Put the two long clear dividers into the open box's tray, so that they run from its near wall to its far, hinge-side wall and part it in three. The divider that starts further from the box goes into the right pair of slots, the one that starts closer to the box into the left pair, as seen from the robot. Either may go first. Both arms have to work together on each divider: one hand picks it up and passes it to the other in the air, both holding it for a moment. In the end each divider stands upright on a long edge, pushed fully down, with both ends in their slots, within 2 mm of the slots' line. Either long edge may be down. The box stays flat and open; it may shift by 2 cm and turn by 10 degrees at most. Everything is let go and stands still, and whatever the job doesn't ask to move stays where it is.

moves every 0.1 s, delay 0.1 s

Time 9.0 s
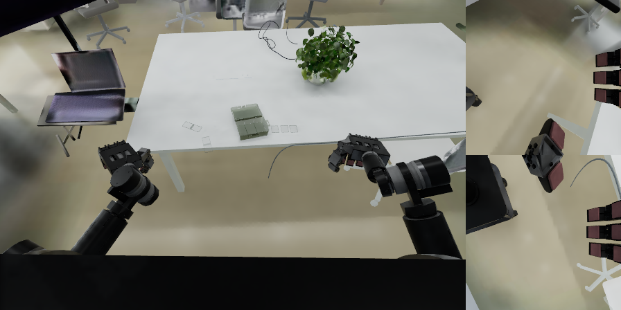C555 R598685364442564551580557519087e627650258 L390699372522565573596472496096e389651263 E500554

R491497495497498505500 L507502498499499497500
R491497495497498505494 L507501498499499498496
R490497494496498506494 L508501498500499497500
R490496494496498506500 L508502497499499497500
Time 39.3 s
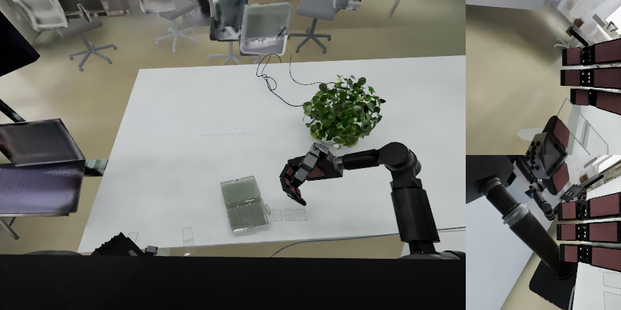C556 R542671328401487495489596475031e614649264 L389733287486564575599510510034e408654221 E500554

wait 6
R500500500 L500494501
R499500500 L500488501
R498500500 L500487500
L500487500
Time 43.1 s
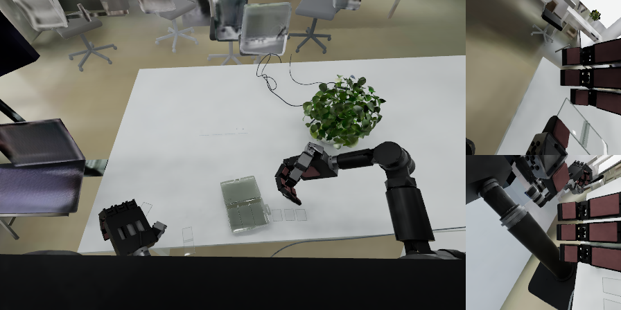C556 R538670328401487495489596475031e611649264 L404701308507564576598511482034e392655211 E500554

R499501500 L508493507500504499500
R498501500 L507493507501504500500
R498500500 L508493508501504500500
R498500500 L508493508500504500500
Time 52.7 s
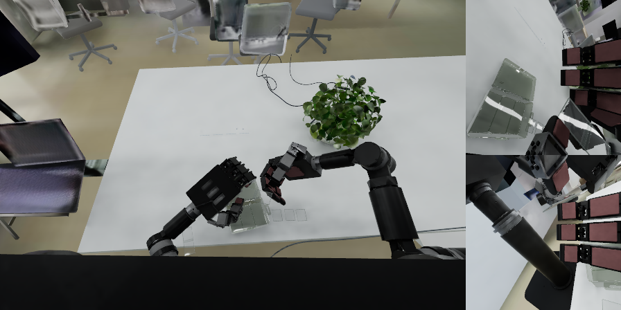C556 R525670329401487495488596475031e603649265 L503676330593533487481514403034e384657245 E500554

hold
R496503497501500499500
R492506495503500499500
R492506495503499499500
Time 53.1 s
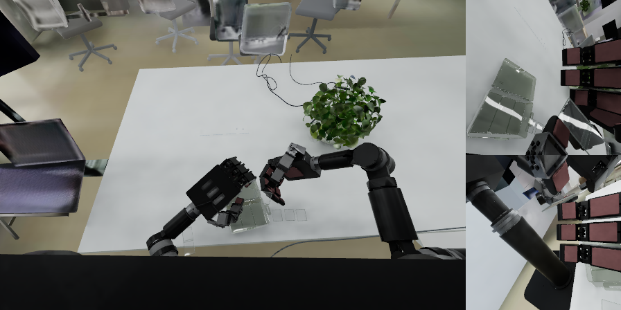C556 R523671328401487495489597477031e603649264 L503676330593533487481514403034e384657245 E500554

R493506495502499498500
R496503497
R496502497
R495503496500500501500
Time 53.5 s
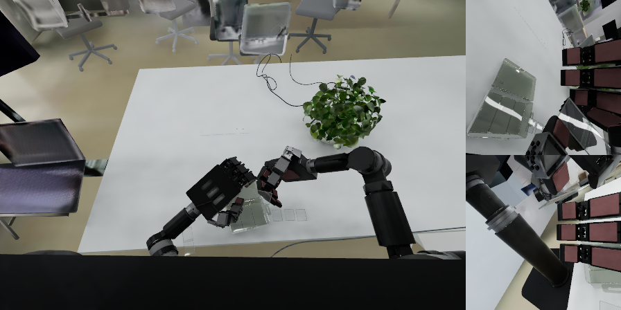C556 R521673326401489494491597479031e601650262 L503676330593533487481514403034e384657245 E500554

R495502495501500502500
R495502495
R496502496
R496502497500499501500
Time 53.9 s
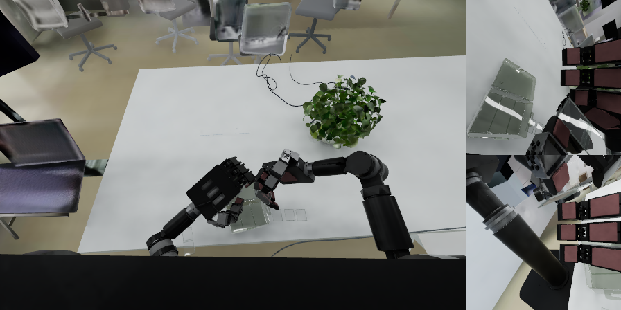C556 R519674325401488494489597480031e600650260 L503676330593533487481514403034e384657245 E500554

R496501497
R497501497
R497502497
R497501498
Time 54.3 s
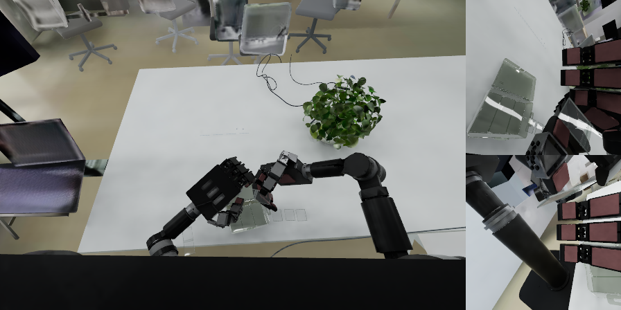C556 R517674323401487493489597480031e600651259 L503676330593533487481514403034e384657245 E500554

R498501498500500501500
R499501498
R498499499502499506489
R498497499504498511489
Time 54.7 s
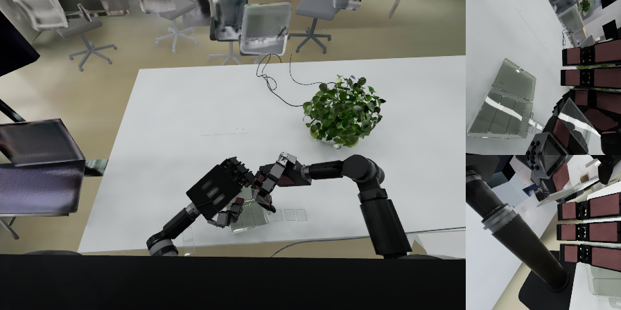C556 R516675323402484492486597481025e599651258 L503676330593533487481514403034e384657245 E500554

R498498498504499513493
R498498499504499514491
R499497499499500513491
R498496499496501513491
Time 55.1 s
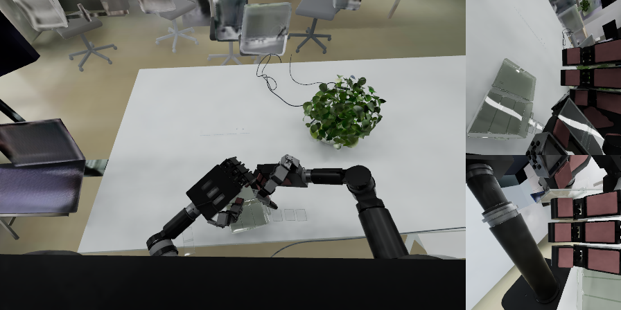C556 R515673322407466488467594486005e599652254 L503676330593533487481514403034e384657245 E500554

R499498499498501508500
hold
hold
hold
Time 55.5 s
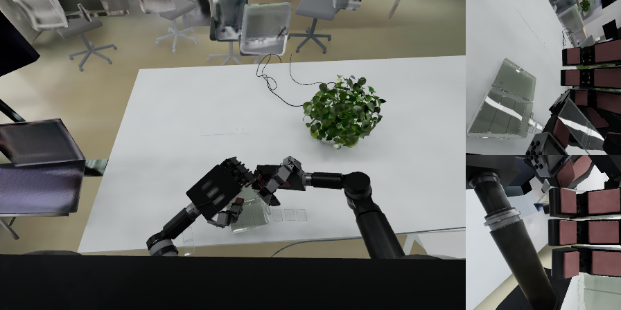C556 R515672322410457490459590485000e597652253 L503676330593533487481514403034e384657245 E500554

hold
hold
L500501500500501500513
L500501500500501500513
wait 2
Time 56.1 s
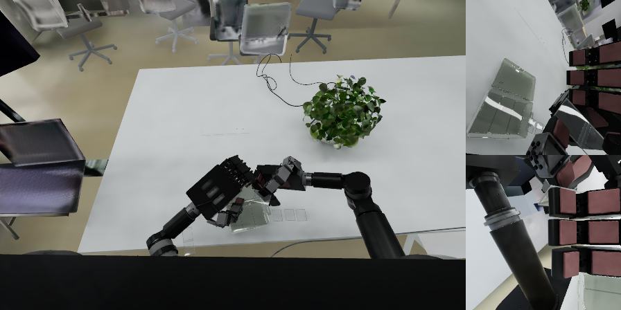C556 R515673322410457490459590485000e597652253 L503676330593533486481514403047e384657246 E500554

hold
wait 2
L500500501500500500514
L500500501500500500514
hold
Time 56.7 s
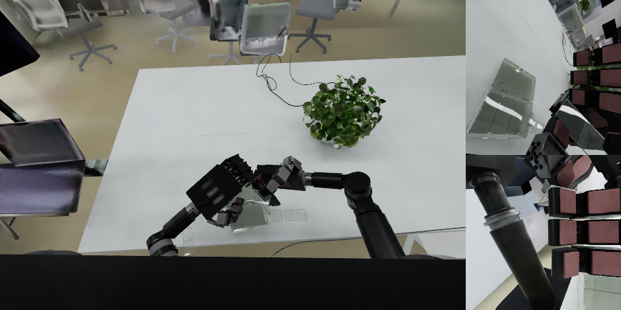C556 R515673322410457490459590485000e597652253 L503676330593533486481514403057e384657246 E500554

hold
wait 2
L494500501
L489500503
L487501504
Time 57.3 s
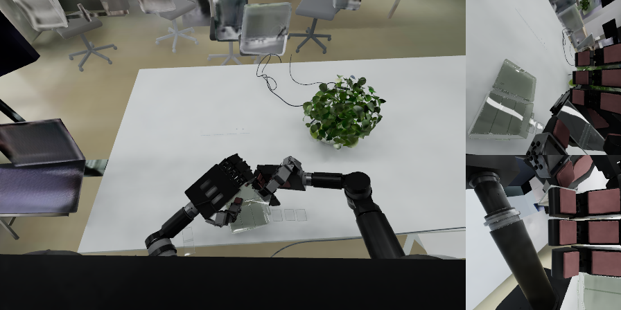C556 R515672322410457490458590485000e597652253 L501676331593533486480514403060e382657246 E500554

L486501504
L487500504
L487500504
L487500504
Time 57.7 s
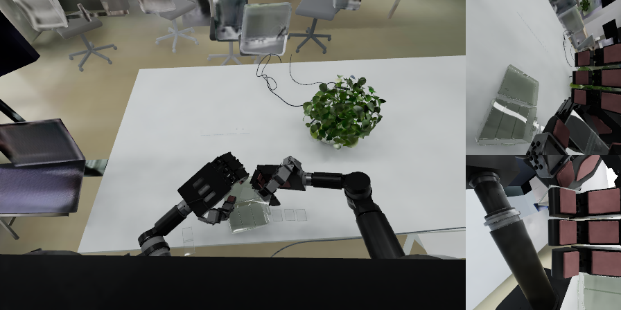C556 R515672322410457490459590485000e597652253 L496676332593533486480514403060e378657247 E500554

L488501503e494500497
L489501504499499500500e496500496
L488502506499498499500
L488502506499499499500
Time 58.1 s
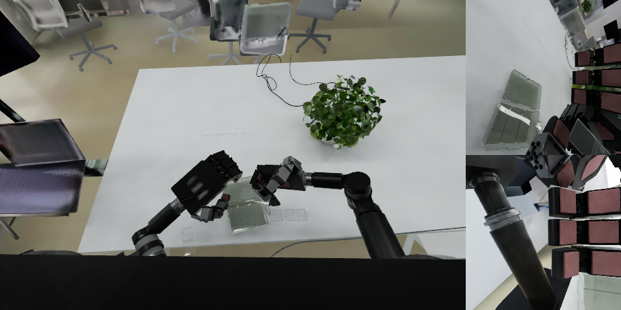C556 R515672322410457490458590485000e597652253 L490676334594532486481513403060e374656247 E500554

L488503506498499499500
L487502507
L490502505
R500505500505502496500 L492504506496496498500
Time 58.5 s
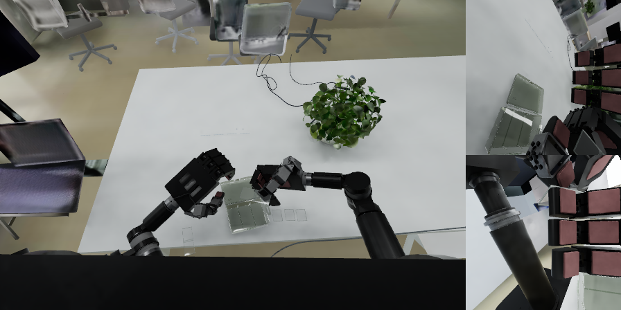C556 R515672322410457490459590485000e597652252 L485677337594531487483511402060e372656247 E500554

R500510501510504492500 L492507508492494495500
R500508500508503494500 L495505505493496495500
R500508499509503493500 L496506505492494495500
R500511500512505490500 L495508507490492493500
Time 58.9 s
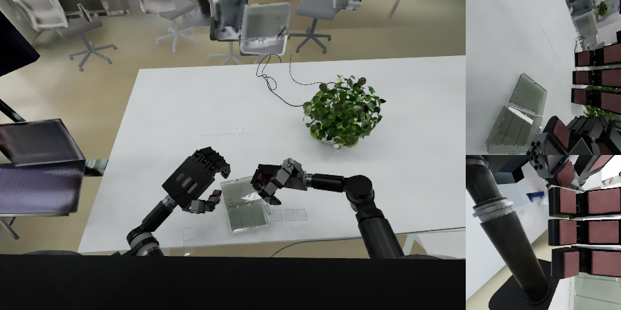C556 R515676322406467490467594498000e597653247 L482679340597524491491502400060e374657243 E500554

R500512500513505489500 L497509507488491492500
R500513500513505490500 L498510507488491492500e526502480
R499513500513505490500 L499510506488491492500
R499512499513505490500 L499510506487491492500
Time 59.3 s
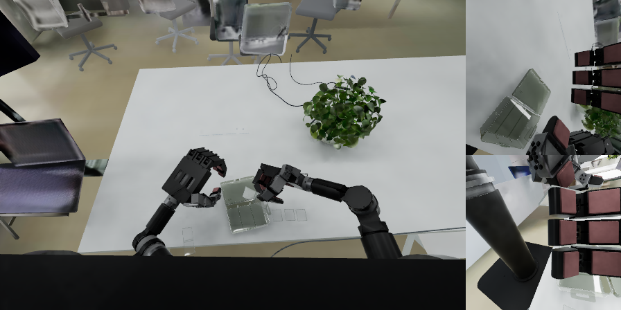C556 R515681323401485493484597519000e597655237 L481683343599511502503484401060e384658236 E500554

R499512499513505490500 L500509506487491491500
R499513499513505490500 L500509506487490492500
R499512499513505490500 L500509506487490491500
R499512498513505490500 L500509506488491491500
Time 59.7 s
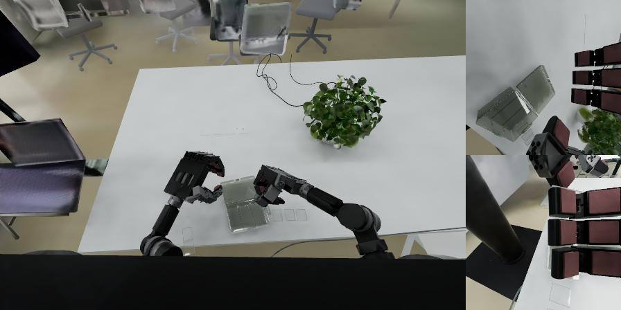C556 R515686324400502500502592540000e594655226 L481688346599501515514464408060e397657229 E500554

R499512499513505490500 L500510506488491492500
R499513498512505490500 L500510506487490491500
R499513499513505490500 L501509506487490491500
R499513499513505489500 L500509506487491491500
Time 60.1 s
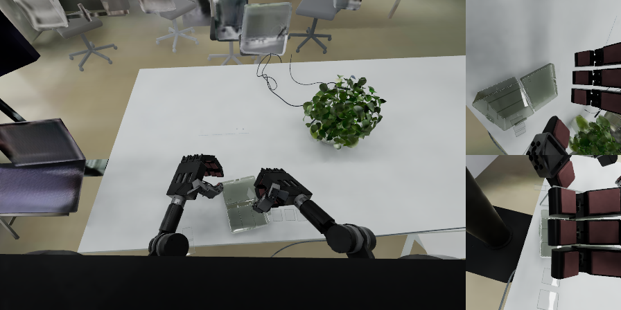C556 R515692324402517510520580557000e591653215 L480692349595493530521444420060e411653224 E500554

R499513498512505489500 L500509506487491491500
R498513498512504490500 L500509506487490491500
R498514499512504491500 L501508506488490491500e535482503
R499514499512505491500 L501509506488490491500e533480506
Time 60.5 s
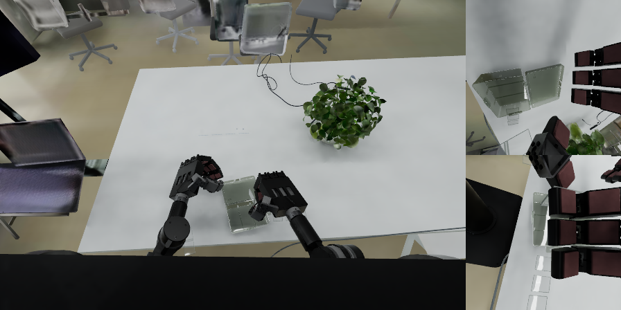C556 R515697324407530523537562569000e586650206 L480696352588489545524427436060e428645223 E500554

R499509498506503495500 L501504504493495494500
R498509498504502496500 L501503504494495495500
R500512501508503494500 L499507505491493494500
R499511499506502496500 L501504504492494493500
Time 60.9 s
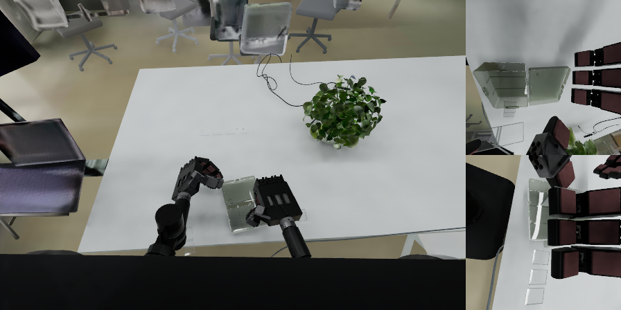C556 R515702324412536532547548574000e581648203 L480700353582489555523417449060e437640225 E500554

R500510499504501497500 L500499504496496495500
R500510500503501497500 L500498502
R500510500503501497500
R500509501503501498500 Le488509499
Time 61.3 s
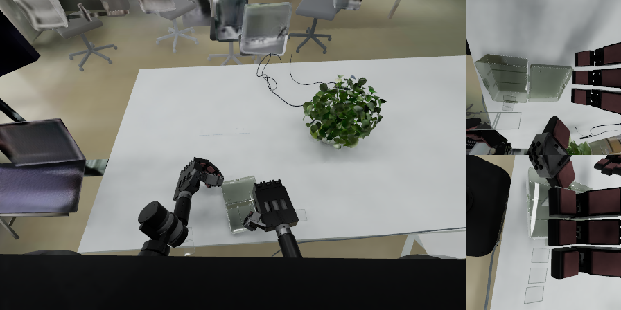C556 R515706324415538536550541576000e579647203 L480700354579488560521414454060e437639226 E500554

R500508501502501498500 Le484511499
R500507500
R500506500
R500506500
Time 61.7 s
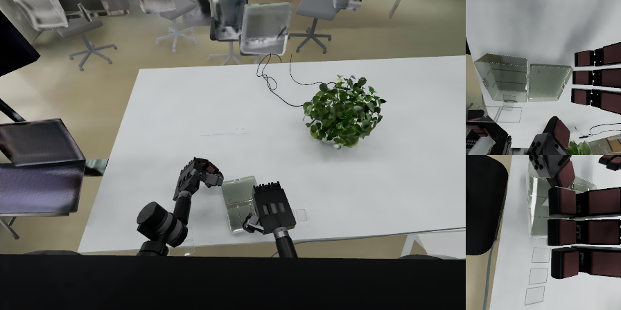C556 R515709324416539538552538577000e578647205 L480700355579487560521414454060e434642226 E500554

R500505500 Le479514501
R501504500 Le476516502
R501504501e505504504
R500504501e505504505
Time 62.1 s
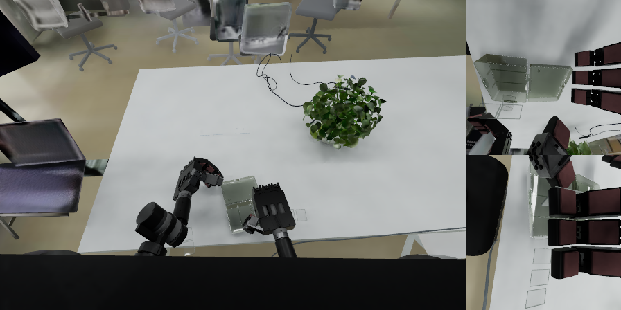C556 R515711324416539538552538576000e578647206 L480700355579488560521414454060e429645226 E500554

R499504500 L501502498
R500504500 Le477513504
R501503500 Le476514505
R501502500
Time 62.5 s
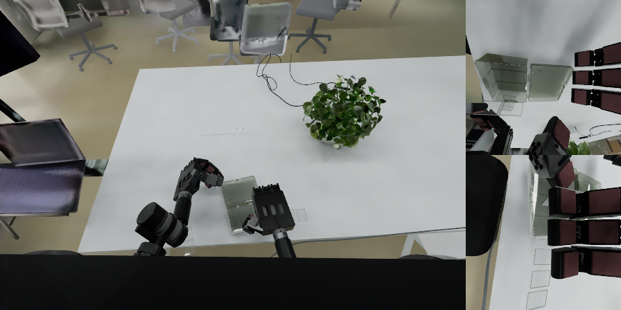C556 R515713324416539538552538577000e579648207 L480700354579488560521414454060e426647227 E500554

R500502500
R500503500
R500503500 Le481510505
R500502500 Le480510506
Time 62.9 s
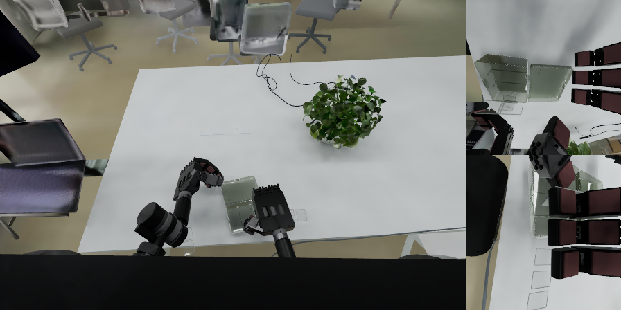C556 R515714324416539538552538576000e579648208 L480700354579488560521414454060e424648227 E500554

R500502500
R500502501
R500502501
R500503500 Le485507506
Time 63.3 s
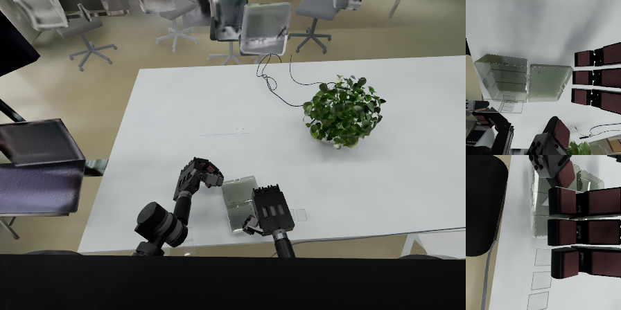C556 R515715324416539538552538577000e580649208 L480700354579488560521414454060e420650229 E500554

R500503500 Le485507506
Re505503503
Re505503502
hold
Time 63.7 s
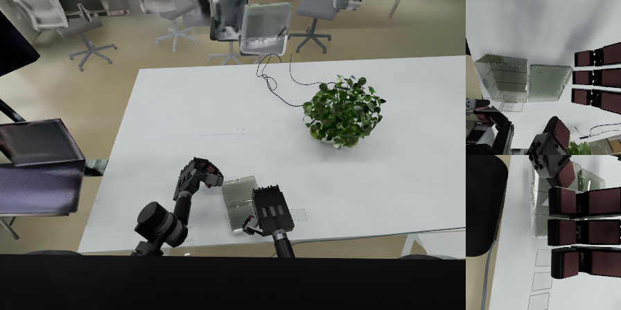C556 R515716324416539538552538576000e580649209 L480700354579488560521414454060e418651230 E500554

hold
hold
hold
hold
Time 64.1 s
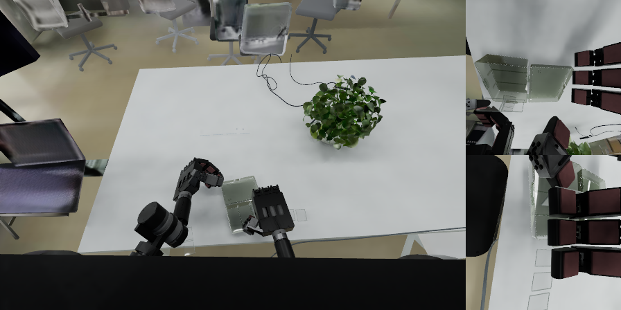C556 R515716324416539538552538577000e581649209 L480700354579488560521414454060e417651230 E500554

hold
hold
R501503500
R501506501500501500500
R500506501
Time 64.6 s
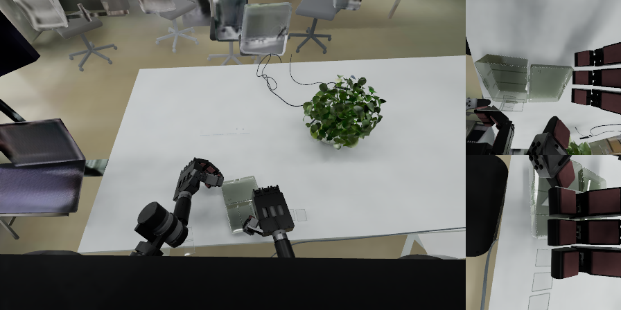C556 R515717324416539538552538576000e581649210 L480700354579488560521414454060e417651230 E500554

R500505500
R501505501
R500505501500501500500
R500504500
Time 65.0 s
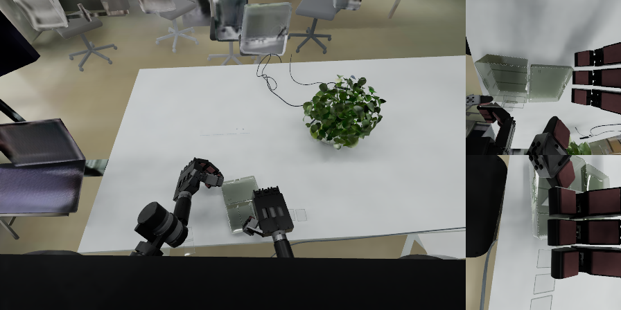C556 R515719324417539539553538576000e580650211 L480700354579488560521414454060e417651230 E500554

R500504500
R500504501
R500503500
R500503500
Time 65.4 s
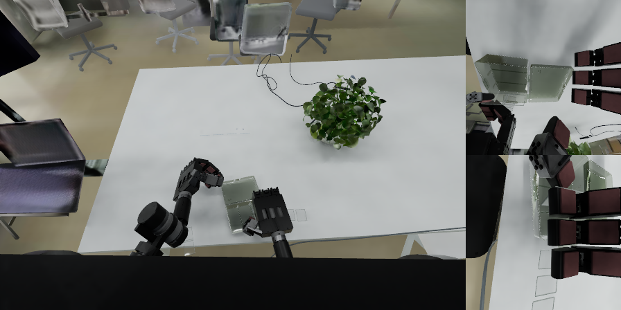C556 R515721325417539539553538576000e580650212 L480700354579488560521414454060e417651230 E500554

R500503500
R500502500
R500502500
R500502500e504503504
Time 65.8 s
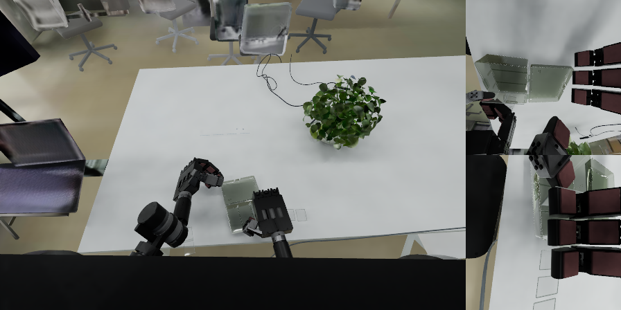C556 R515722324417539539554538576000e580650213 L480700354579488560521414454060e417651230 E500554

R500502500e505503505
R499503500
R500503500
R500502500
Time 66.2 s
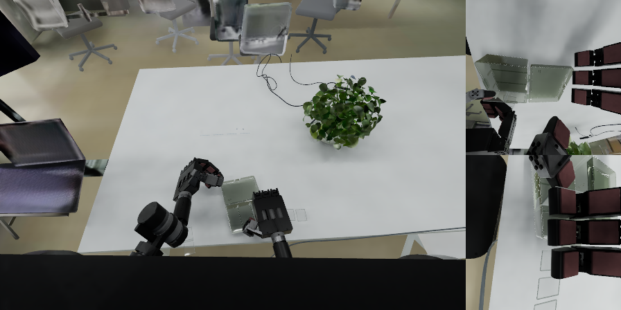C556 R515723324417539539554538576000e581651214 L480700354579488560521414454060e417651230 E500554

R500502500
R500502500
R500502500
R500502500
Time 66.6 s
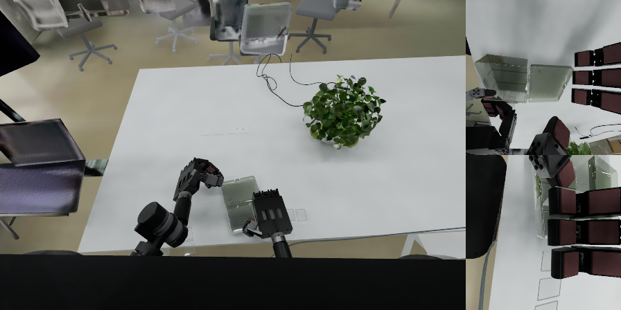C556 R515724324417539539554538576000e581651215 L480700354579488560521414454060e417651230 E500554

hold
hold
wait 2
R499501501
R498502501
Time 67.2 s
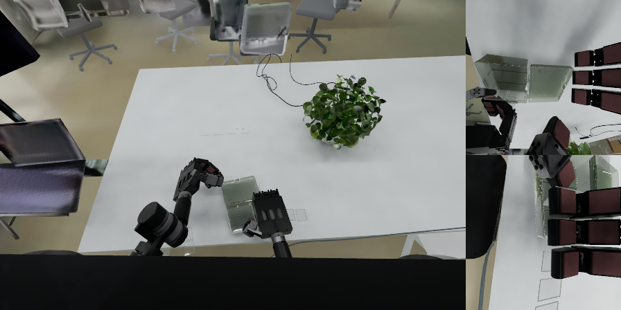C556 R515724325417539539554538576000e581651215 L480700354579488560521414454060e417651230 E500554

hold
R500501501
R500502500
R500503500
